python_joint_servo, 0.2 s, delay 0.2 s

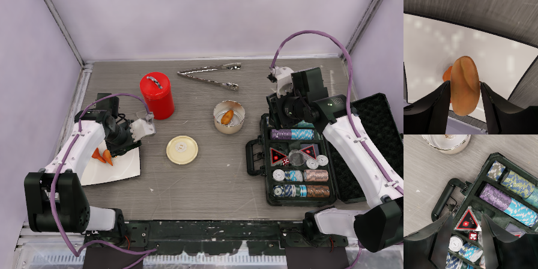R joints 18 72 71 -48 -7 -8, 298 -193 216, 58 32 -75, 48 -88 0, 35. L joints -2 78 56 -52 9 68, 268 304 95, 26 -17 -95, -92 -35 -19, 35. Camera -178 8 943, 50 3 -86, 0 -100 -3
right.servo_j([0.312, 1.260, 1.242, -0.841, -0.117, -0.139])
right.gripper.move(0.035)
left.servo_j([-0.027, 1.367, 0.969, -0.904, 0.161, 1.184])
left.gripper.move(0.035)

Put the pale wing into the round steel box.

right.gripper.move(0.036)
left.servo_j([-0.427, 1.629, 1.282, -0.800, 0.002, 0.550])
left.gripper.move(0.000)
